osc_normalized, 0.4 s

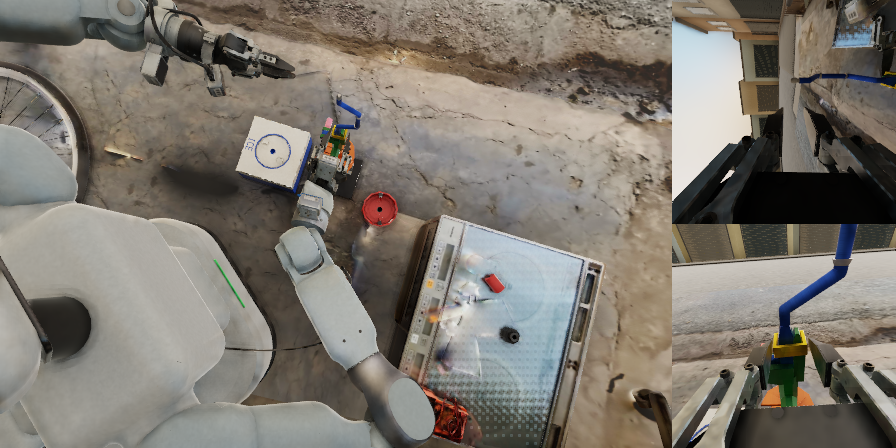R 493 119 420, 75 61 -25, 62 -78 -1, 41. L 442 208 621, 65 -75 -10, -8 6 -99, 22. Camera 319 -126 1253, 6 9 -99, 83 -56 0

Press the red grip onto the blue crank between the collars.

[-0.146, -0.149, 0.048, -0.010, 0.006, -0.008, -0.53, 0.000, 0.000, 0.000, 0.000, 0.000, 0.000, 0.56]
